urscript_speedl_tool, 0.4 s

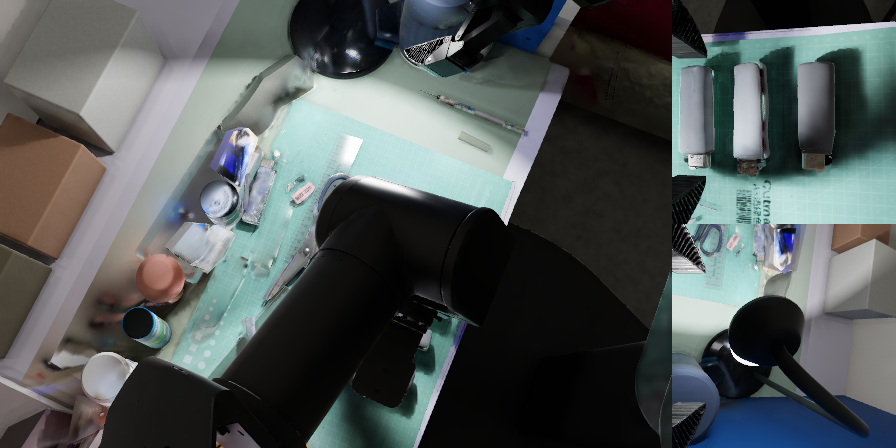R 88 678 383, -54 82 20, 29 -4 96, 105. L 91 865 122, 3 100 7, -91 0 40, 98. Camera 878, 0 97 23, 100 0 0

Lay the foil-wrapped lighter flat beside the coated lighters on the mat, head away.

speedl(in_tool([0.000, 0.000, 0.000, 0.00, 0.00, 0.00]), a=5) # right
rq_move(0) # right
speedl(in_tool([0.001, 0.000, -0.057, 0.00, 0.00, -0.02]), a=5) # left
rq_move(17) # left
